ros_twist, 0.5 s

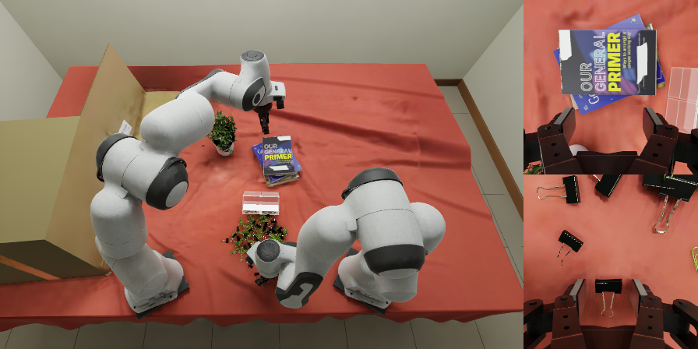R -1 -36 21, -6 -5 -100, 69 -72 0, 41. L 527 -26 301, 1 -14 -99, -100 -4 0, 60. Camera -186 8 1181, 48 -1 -88, -2 -100 1

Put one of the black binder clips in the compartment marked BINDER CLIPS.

right_twist: {linear: {x: 0.000, y: 0.000, z: 0.000}, angular: {x: 0.00, y: 0.00, z: 0.00}}
right_gripper: {position: 0.000}
left_twist: {linear: {x: 0.000, y: 0.002, z: 0.000}, angular: {x: 0.00, y: 0.00, z: 0.00}}
left_gripper: {position: 0.060}
